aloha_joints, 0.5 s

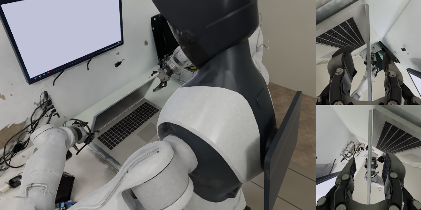R joints 44 -21 -63 -96 119 27 25, 454 -266 105, 37 70 -61, -87 3 -50, 50. L joints 33 -32 -28 -100 -111 41 4, 465 127 104, 32 -72 -62, 87 -3 49, 50. Camera -137 415 786, 46 -58 -67, -78 -62 0
[0.572, -0.565, -0.495, -1.752, -1.940, 0.713, 0.073, 0.42, 0.762, -0.366, -1.099, -1.679, 2.085, 0.479, 0.439, 0.42]

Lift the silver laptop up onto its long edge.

[0.530, -0.580, -0.441, -1.765, -1.970, 0.681, 0.104, 0.41, 0.728, -0.372, -1.053, -1.702, 2.103, 0.474, 0.398, 0.42]
